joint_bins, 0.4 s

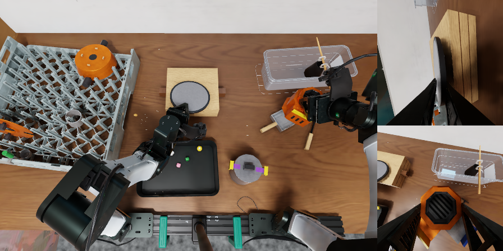R joints -19 77 67 -45 -21 -27, 344 -315 214, 62 15 -77, 23 -97 0, 68. L joints -33 96 29 44 -10 84, 372 54 95, 86 -33 -39, -37 13 -92, 12. Camera 64 35 789, 33 1 -94, 1 -100 0

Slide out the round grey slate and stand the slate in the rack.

128 128 128 128 128 128 77 127 122 129 126 127 128 0
